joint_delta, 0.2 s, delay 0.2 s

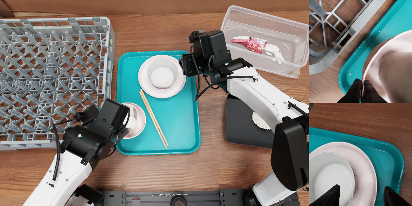R joints 19 106 72 -17 -9 9, 456 -64 116, 57 36 -74, 30 -93 -21, 42. L joints -27 63 46 -57 -11 -68, 209 182 119, 32 4 -95, 64 -74 19, 4. Camera 65 39 788, 33 2 -94, -2 -100 -2

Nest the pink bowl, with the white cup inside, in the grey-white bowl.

R464422451485466457501 L500513522500507498496
